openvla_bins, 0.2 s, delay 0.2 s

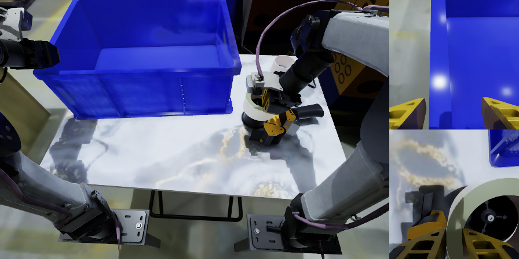R 203 -63 562, -31 49 81, 1 -85 52, 13. L -404 -198 540, 6 -29 96, 100 -3 -7, 49. Camera 562, -1 -54 -84

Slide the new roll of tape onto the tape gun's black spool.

128 128 128 128 128 128 0 134 130 111 127 129 128 148
